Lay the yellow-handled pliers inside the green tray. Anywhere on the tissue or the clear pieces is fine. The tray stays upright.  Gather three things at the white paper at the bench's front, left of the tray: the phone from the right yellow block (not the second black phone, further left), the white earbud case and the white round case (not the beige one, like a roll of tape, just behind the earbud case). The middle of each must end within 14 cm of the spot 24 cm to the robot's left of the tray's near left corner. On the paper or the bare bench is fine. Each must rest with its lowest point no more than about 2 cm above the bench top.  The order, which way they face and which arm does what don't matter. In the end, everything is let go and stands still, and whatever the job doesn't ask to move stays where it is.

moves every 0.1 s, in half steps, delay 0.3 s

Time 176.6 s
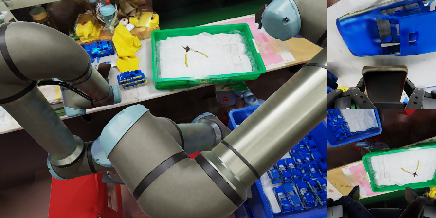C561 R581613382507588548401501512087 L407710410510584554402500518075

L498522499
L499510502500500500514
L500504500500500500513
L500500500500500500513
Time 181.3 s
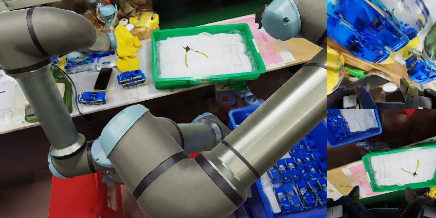C561 R581613382507588548401501512087 L346690467440570537446498416061

L447502519505482504500
L475500509502492504500
L493500502
hold
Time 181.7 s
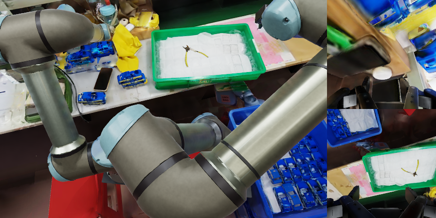C561 R581613382507588548401501512087 L328691475430566528463500407061

hold
hold
hold
hold
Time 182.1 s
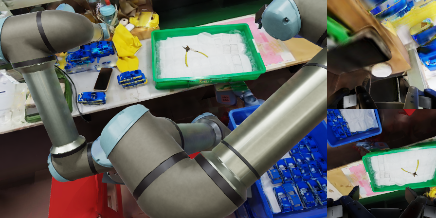C561 R581613382507588548401501512087 L328691475429565527463500407061

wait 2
L493506505500500497500
L484512510
L479516514498498496500
L479516514
L480516512498498496500
L480518512
L481518511
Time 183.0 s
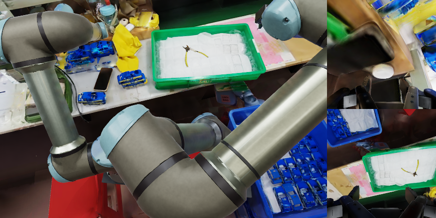C561 R581613382507588548401501512087 L325693477430567527464500407061

L483522509
L485522506
L486524504
L492520501
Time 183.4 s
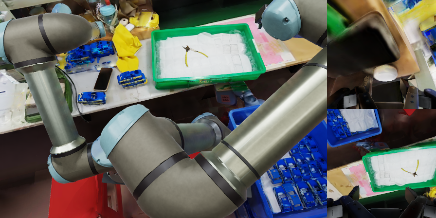C561 R581613382507588548401501512087 L321696480431568526464500407061

L494518501
L500508500
L500506500
L500500500500500497460
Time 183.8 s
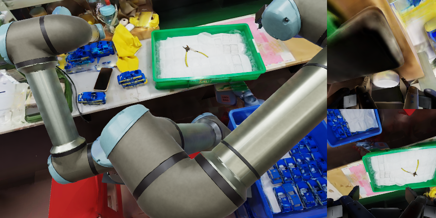C561 R581613382507588548401501512087 L320700480431568526464500407061

L498500499500500497460
L498500499501500498460
L498496499500500500460
L500498497500500500460
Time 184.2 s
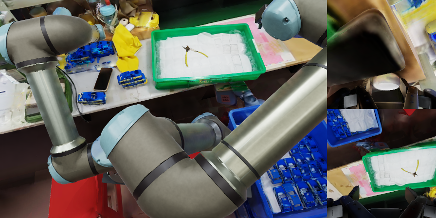C561 R581613382507588548401501512087 L320701480432569526464500407051

L500498497500500500460
hold
hold
hold
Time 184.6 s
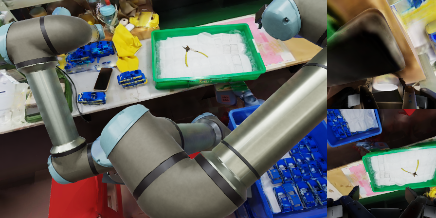C561 R581613382507588548401501512087 L320701480432568526464500407051

hold
L502486497
L505476497
L509470495500500503490
L511472493501500506490
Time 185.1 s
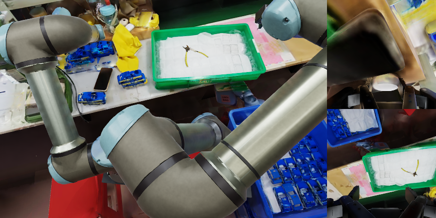C561 R581613382507588548401501512087 L320701480432568526464500407051

L515474491502500507490
L516474490504500508490
L519476489503500510490
L517476488504500511490
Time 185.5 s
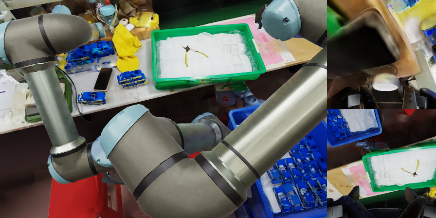C561 R581613382507588548401501512087 L321695479430566527464500407051

L512484492502500507490
L505492497
hold
hold
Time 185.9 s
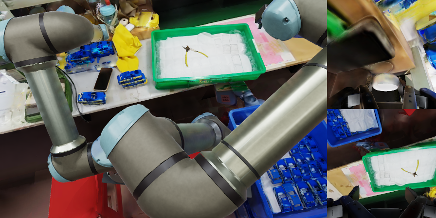C561 R581613382507588548401501512087 L324692477426562528464500407051

hold
L515494504
L552484508500502497490
L610470513499506494490
L669458512500510490490
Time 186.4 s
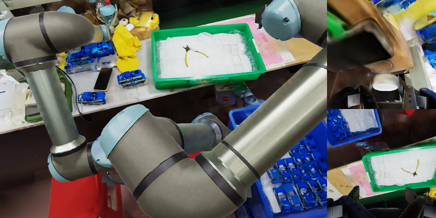C561 R581613382507588548401501512087 L325691477426562528464500407051

L719448500499514489490
L754442476499516489490
L774442447496518489490
L779448412496518489490
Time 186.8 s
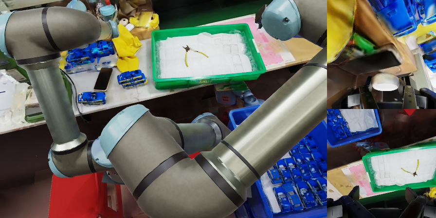C561 R581613382507588548401501512087 L352685479431565532459501409051

L772456376495518491490
L748470342495520493490
L714484317495520496490
L672500305497520498490
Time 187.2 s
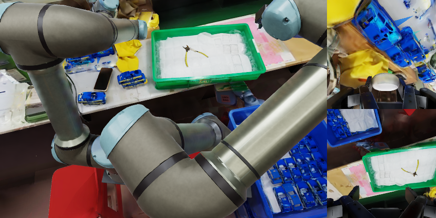C561 R581613382507588548401501512087 L402675465440571537449502414051

L631514303497520500490
L589530313499520502490
L553542330501518506490
L526552355503516505490
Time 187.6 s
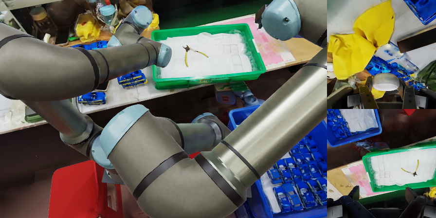C561 R581613382507588548401501512087 L436674430446573543439501421051

L507554381503516505490
L494554408505516504490
L489548433505512504490
L489540456505510504490
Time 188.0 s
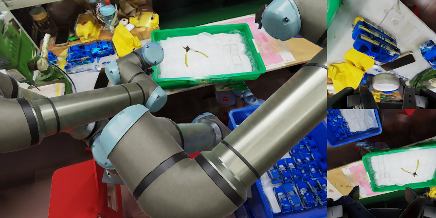C561 R581613382507588548401501512087 L443682402449571549430500428051

L491526475503506502490
L495512491
L497504498
hold
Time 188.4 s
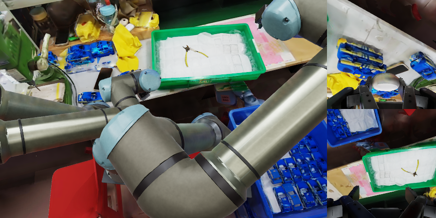C561 R581613382507588548401501512087 L442689392451568555425500434051

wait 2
L500512500
L502524501
L502532501
L502532501
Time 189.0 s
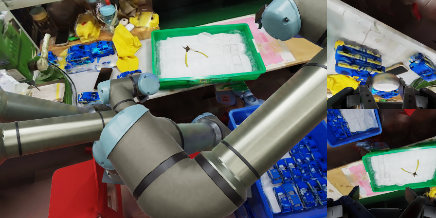C561 R581613382507588548401501512087 L441690392452568555425500434051

L500532500
L500534500
L500534500
L502532501
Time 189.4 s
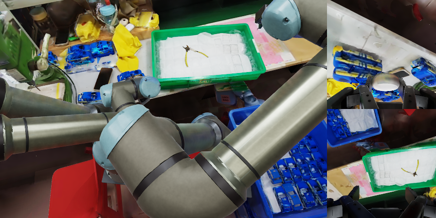C561 R581613382507588548401501512087 L442696392452568555425500434051

L500532503
L500532503
L499534502
L500532500
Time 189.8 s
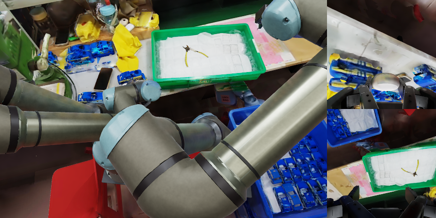C561 R581613382507588548401501512087 L442702393452568555425500434051

L500532500
L500532500
L500532500
L499532502
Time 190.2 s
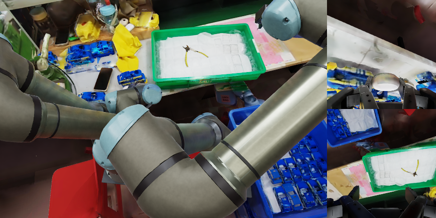C561 R581613382507588548401501512087 L442708393452568555425500434051

L499526502
L499520502
L500510500500500500514
L500504500500500500512
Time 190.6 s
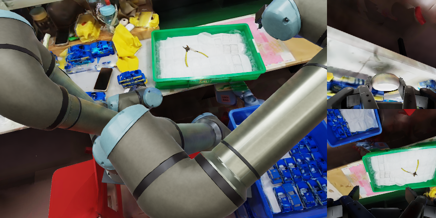C561 R581613382507588548401501512087 L442713393452568555425500434051

L498500499500500500512
L498500499499500502507
hold
hold
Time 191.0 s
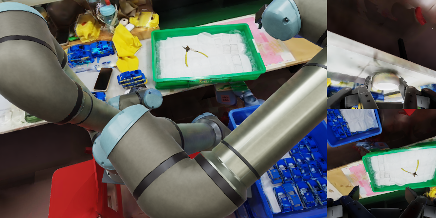C561 R581613382507588548401501512087 L442714393452568555425500434063

hold
hold
hold
hold
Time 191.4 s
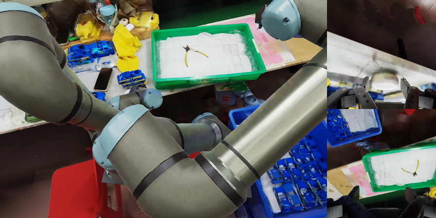C561 R581613382507588548401501512087 L442714393451568555425500434062

hold
L502488501
L503476500
L503466500
L501468498
L503468500500498497492
L503468500500498497492
L501466498500498497479
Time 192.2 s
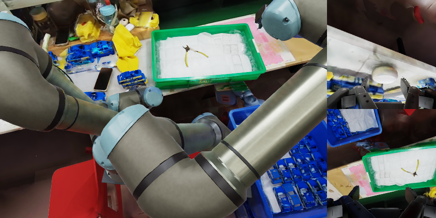C561 R581613382507588548401501512087 L442710393451568555425499434062

L498466499498500499486
L500466500500500497473
L500468500498500499485
L501468498500498497473
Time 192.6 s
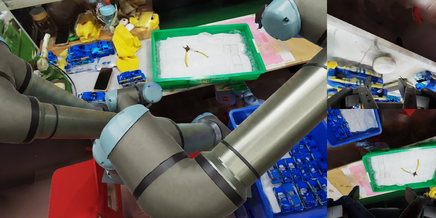C561 R581613382507588548401501512087 L442704392451569554426500433041

L500466497498498499486
L498466499500498497474
L498466499498500499486
L500480500498500499487
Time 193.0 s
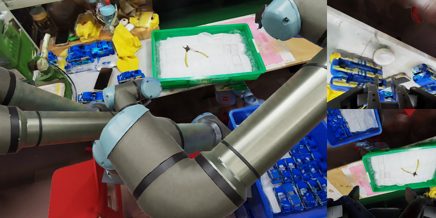C561 R581613382507588548401501512087 L442698392451570553426500432013

L502490501
L500500500
hold
hold
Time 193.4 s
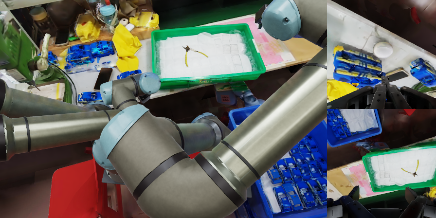C561 R581613382507588548401501512087 L442694392452570552426499432000

hold
hold
L505496504
L514486514497498498500
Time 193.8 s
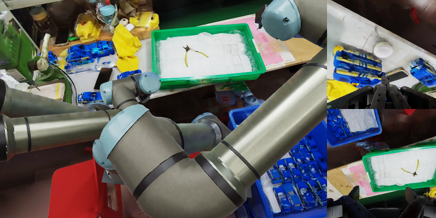C561 R581613382507588548401501512087 L442694392452571552426500432000

L531468535495496496500
L547454557492494497500
L558446582491494495500
L562444608489494494500
L559448638489496494500
L549458667489496494500
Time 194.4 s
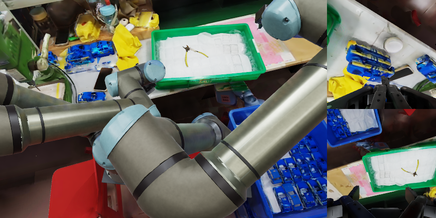C561 R581613382507588548401501512087 L450686401452574548428498430000

L534472693492496494500
L513488709493496492500
L486506721496498492500
L459522720498498493500
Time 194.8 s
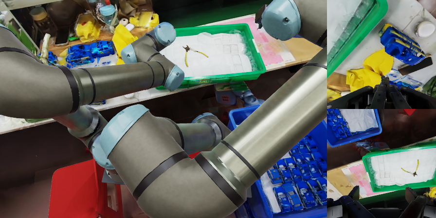C561 R581613382507588548401501512087 L459678430454579541430497428000

L435534711
L417542692
L410548666
L412546634501500498500
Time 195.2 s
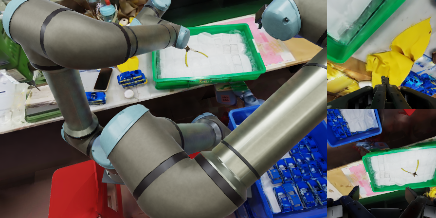C561 R581613382507588548401501512087 L454681469457581540431499427000

L427538598
L451524558
L479512524
L493504505
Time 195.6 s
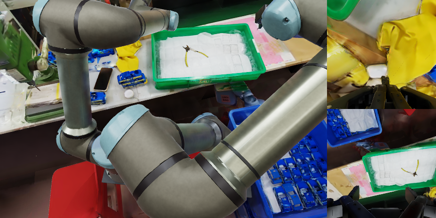C561 R581613382507588548401501512087 L438688496457581540431500427000

hold
hold
hold
L492510507500498500500
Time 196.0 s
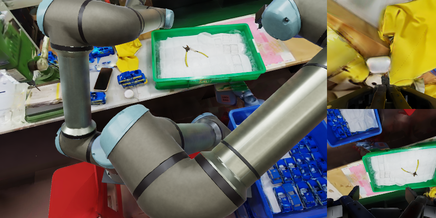C561 R581613382507588548401501512087 L436690499457581540431500427000

L484516510
L476520514502496501500
L477518513502496501500
L480518512
L485520509500496500500
L492520504
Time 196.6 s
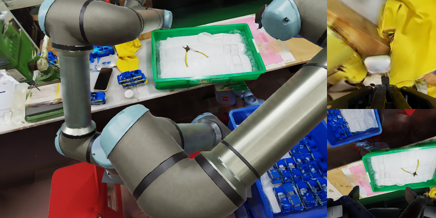C561 R581613382507588548401501512087 L432693501456581539433500426000

L499520502
L507512495
L514508488
L520502485
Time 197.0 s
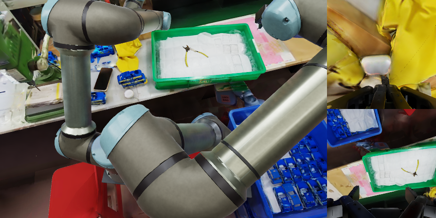C561 R581613382507588548401501512087 L431696502456581539434500425000

L521498486
L520498485
L521498483
L513496490
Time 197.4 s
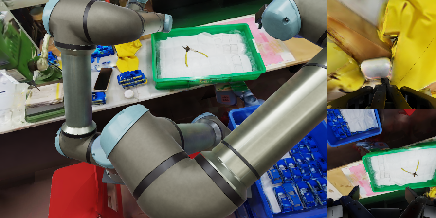C561 R581613382507588548401501512087 L433698500456581539434500425000

L511490493
L508484493
L509476495500510500514
L508478496500522500500
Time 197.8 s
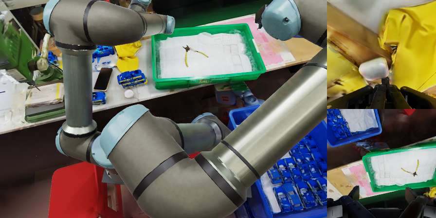C561 R581613382507588548401501512087 L436698498456581538434499425000

L508484499500536500511
L507490498500540500500
L508494496498544499504
L508494496498544499506
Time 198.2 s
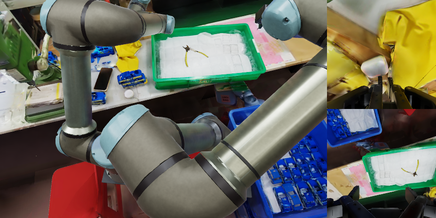C561 R581613382507588548401501512087 L438694497460581543426500433014

L510496497500546500512
L508496499500544500507
L510496497500544500513
L507494498500542500507
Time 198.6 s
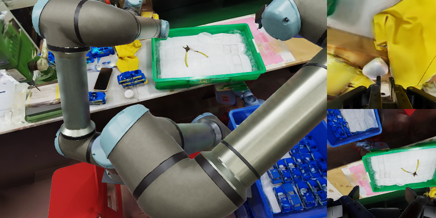C561 R581613382507588548401501512087 L439694497474581552410499456018

L505494497500530500506
L504494498500526500506
L505496497500526500506
L504496498500528500506
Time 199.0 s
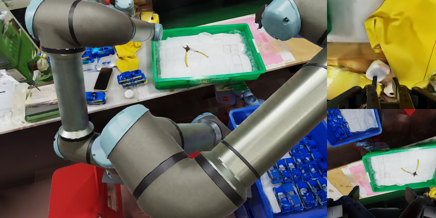C561 R581613382507588548401501512087 L441694497489582557402499481031

L505496497500528500507
L507494498500530500507
L506494499500530500507
L506496499500530500507
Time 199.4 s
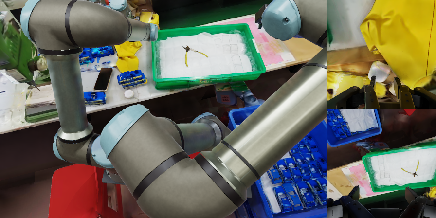C561 R581613382507588548401501512087 L442694496498582557400499497037

L506496499500530500507
L507498498500530500506
L506498499498528499508
L506500499498528499507
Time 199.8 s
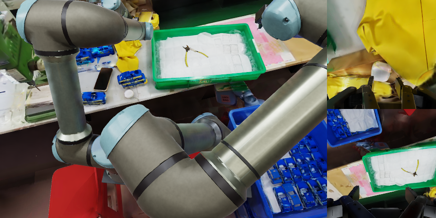C561 R581613382507588548401501512087 L443693496509582557401499517050

L506500499500530500507
L504500498500518500500
L501500498500508500500
hold
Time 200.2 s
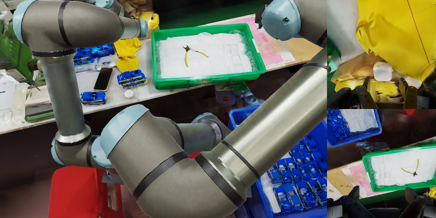C561 R581613382507588548401501512087 L444693496520582554406500535058

hold
hold
L502508504
L504516508
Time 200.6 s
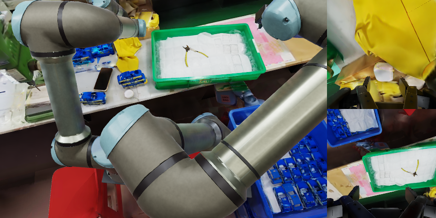C561 R581613382507588548401501512087 L444693496522582553408500538058

L507524511
L507524511
L505524509
L505522509
L503518505
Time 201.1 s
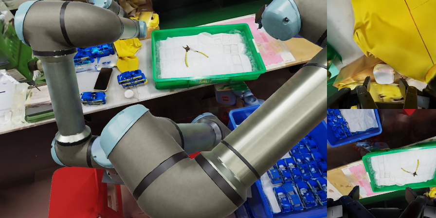C561 R581613382507588548401501512087 L445696497522582553408500538058

L503516502
L500508500
L501506498
L501502498500500500460
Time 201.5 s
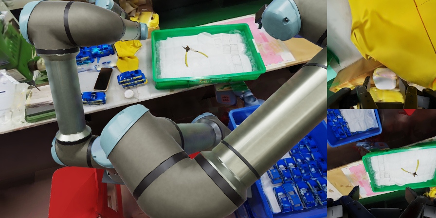C561 R581613382507588548401501512087 L445700498522582553408500538058

L501502498500500500460
L501502498500500500460
L500504497499500502460
L500504497499500502460
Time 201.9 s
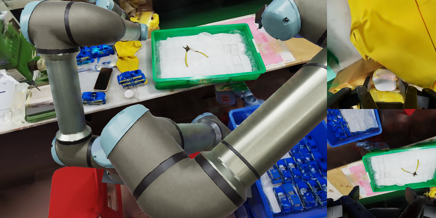C561 R581613382507588548401501512087 L445700499522582553408500538042

L500504497499500502460
hold
hold
hold
